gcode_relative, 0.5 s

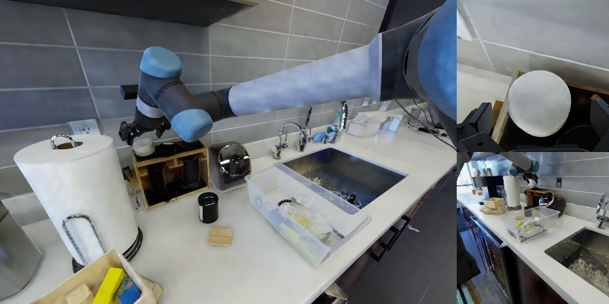R 809 385 421, 63 13 -76, 21 -98 0, 85. Camera 232 462 636, 73 -52 -45, -58 -82 2

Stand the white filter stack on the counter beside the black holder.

G91 G1 X-1.2 Y0.2 Z0.4 A0.0 B0.0 C0.0 S85.0
